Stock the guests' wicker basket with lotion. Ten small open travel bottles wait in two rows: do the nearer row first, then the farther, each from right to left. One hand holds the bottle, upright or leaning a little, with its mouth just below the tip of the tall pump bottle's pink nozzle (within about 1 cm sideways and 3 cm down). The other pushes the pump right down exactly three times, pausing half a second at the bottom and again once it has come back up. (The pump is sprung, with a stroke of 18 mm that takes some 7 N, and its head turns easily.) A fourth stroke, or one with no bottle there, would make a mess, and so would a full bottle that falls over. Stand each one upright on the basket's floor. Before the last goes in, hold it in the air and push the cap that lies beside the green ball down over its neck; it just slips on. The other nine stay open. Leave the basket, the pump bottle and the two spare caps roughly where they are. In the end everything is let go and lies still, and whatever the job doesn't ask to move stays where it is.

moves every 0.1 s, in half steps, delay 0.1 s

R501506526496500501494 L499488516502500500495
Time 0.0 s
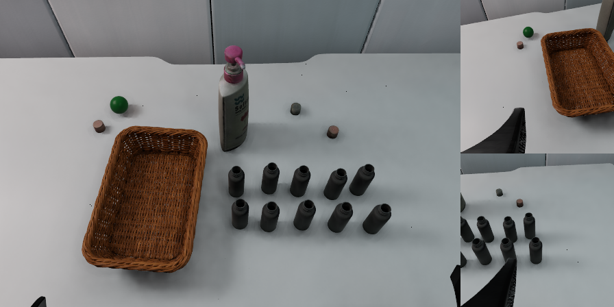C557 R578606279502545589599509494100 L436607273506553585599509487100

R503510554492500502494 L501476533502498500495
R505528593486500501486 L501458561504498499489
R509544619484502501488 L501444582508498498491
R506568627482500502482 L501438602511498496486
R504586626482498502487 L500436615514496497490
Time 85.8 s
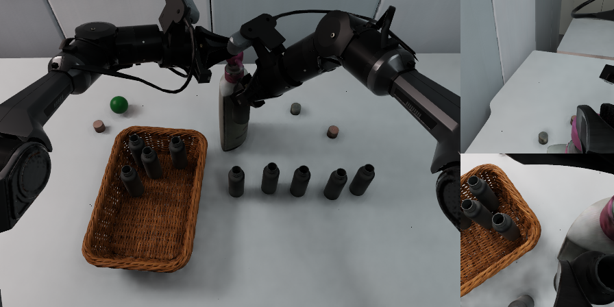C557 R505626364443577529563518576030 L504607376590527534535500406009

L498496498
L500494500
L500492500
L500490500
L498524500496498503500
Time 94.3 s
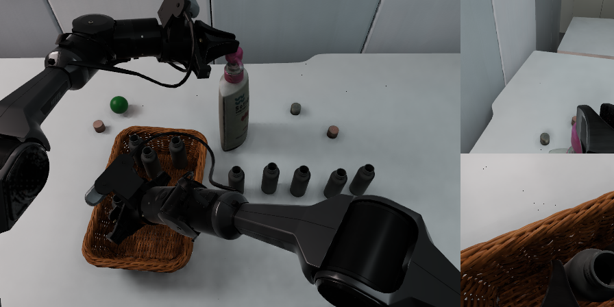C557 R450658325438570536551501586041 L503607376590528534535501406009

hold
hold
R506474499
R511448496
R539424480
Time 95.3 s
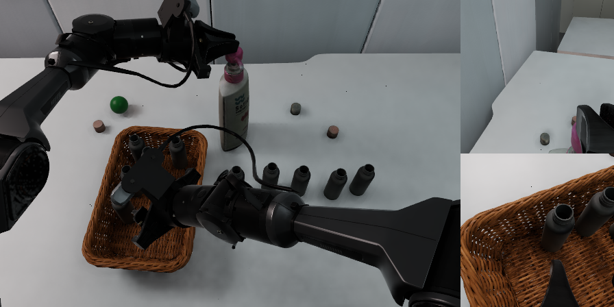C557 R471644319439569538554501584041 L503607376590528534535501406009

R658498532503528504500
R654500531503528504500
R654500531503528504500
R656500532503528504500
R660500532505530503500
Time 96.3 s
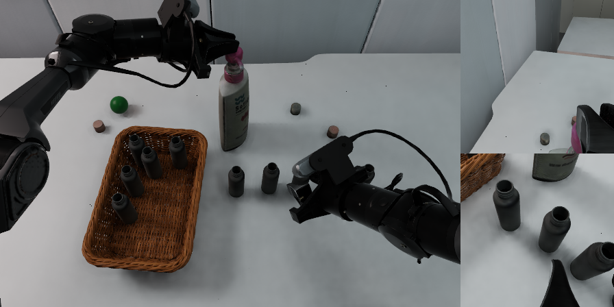C557 R539646332462566564586500551041 L503607376590528534535501406009

R652504523502538502500
R643504521502536502500
R609502514502528502500
R584502509502522502500
R546502503502512500500
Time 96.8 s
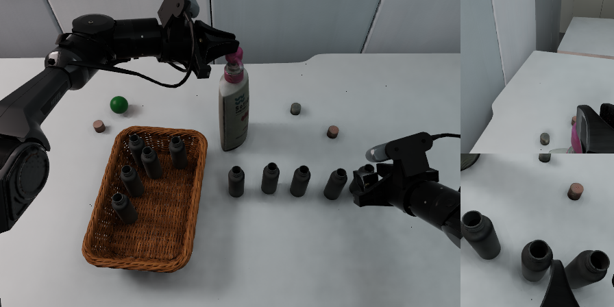C557 R566646337478565573596500529041 L503607376590528534535501406009

R522502499
R507504496
R505504495
R505504495
R505504495
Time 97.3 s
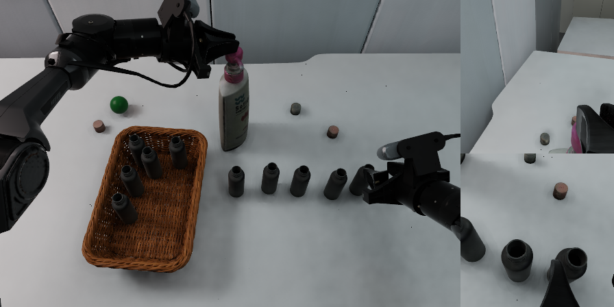C557 R568646337479564574596500528041 L503607376590528534535501406009

R505502497
hold
hold
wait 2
R495520517496500499500
R491542533494500499500
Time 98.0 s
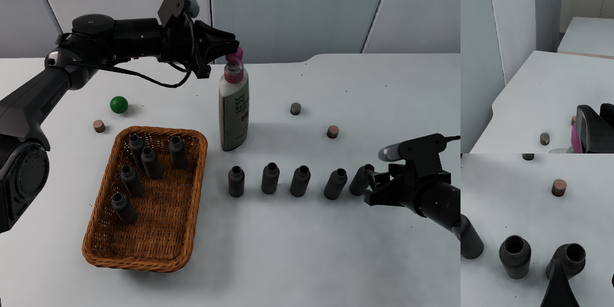C557 R569647337480565573596500527041 L503607376590528534535501406009

R488558539491500498500
R486558540491500498500
R490552529493500497500
R492546520495498497500
R495528513
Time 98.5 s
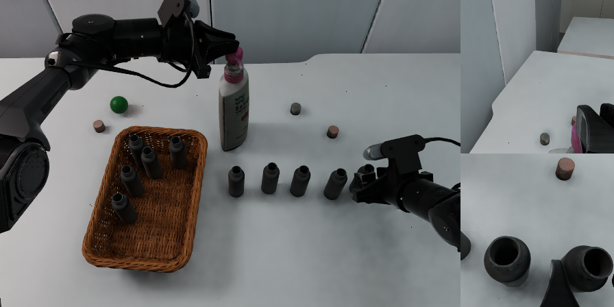C557 R568660342482571568597500525041 L503607376590528534535501406009

R494512511
R494500511
R494498509
R494498509
R494500509
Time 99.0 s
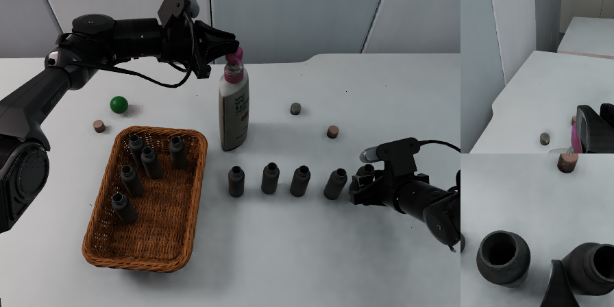C557 R568661342482571568597500526041 L503607376590528534535501406009

R495500507
R497500505
hold
hold
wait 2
R500500500500502500482
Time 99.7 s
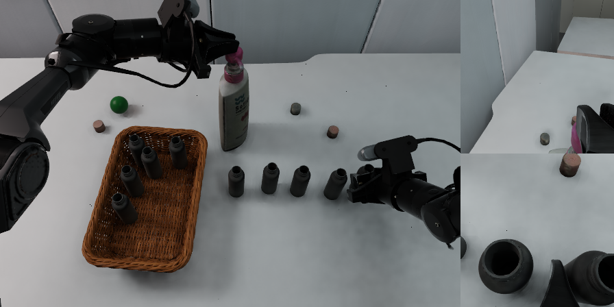C557 R567661343481571568596500527041 L503607376590528534535501406009

R500500500500500500482
R502500498500500500492
R502500498498500500492
R500500498498500500493
hold
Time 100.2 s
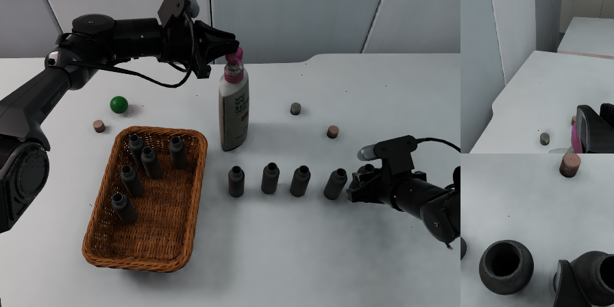C557 R567661343481571568596500527030 L503607376590528534535501406009

R502470498498502500490
R502438498498506500490
R504416499498518502490
R504410499499530504490
R504412497495528505490
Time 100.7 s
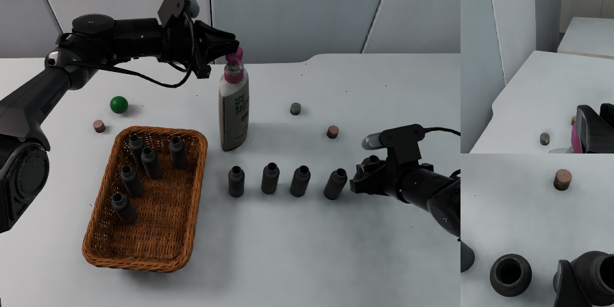C557 R567650343486571569598500520030 L503607376590528534535501406009

R502416498495520505490
R488428502493506504490
R468440505493488506490
R435428512492472510490
R389438526490456512490
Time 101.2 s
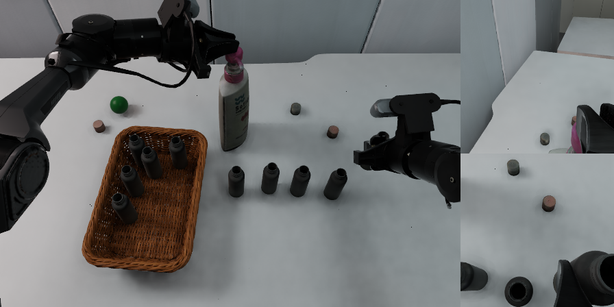C557 R563635345486573567599505516030 L503607376590528534535501406009

R355450539490444510490
R338474545488436509490
R331490544485432507490
R335494541487430505490
R336494539487428505490
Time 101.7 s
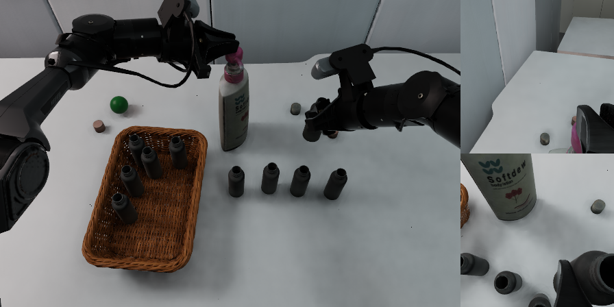C557 R532628357456575549583513555030 L503607376590528534535501406009

R361494531490444502490
R384494522492458502490
R409494515494476501490
R427494513496486501490
R458498505496494499490
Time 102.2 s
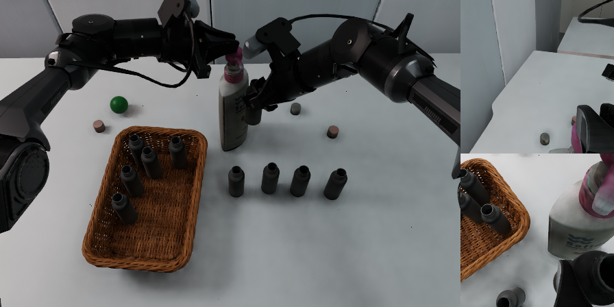C557 R508627365443576532564516575030 L503607376590528534535501406009

R482500500
R495500495
R499500494
R499500494
R499500494
